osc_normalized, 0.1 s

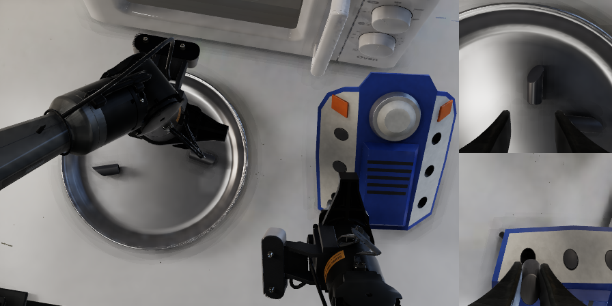R 209 -140 94, 56 7 -83, 81 15 56, 13. L 290 88 51, 11 -1 -99, -7 -100 0, 33. Camera 83 -32 893, 22 4 -98, 18 -98 0

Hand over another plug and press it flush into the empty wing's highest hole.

[0.000, 0.000, 0.000, 0.000, 0.000, 0.000, 0.84, 0.005, -0.006, -0.005, 0.007, -0.028, -0.018, 0.32]
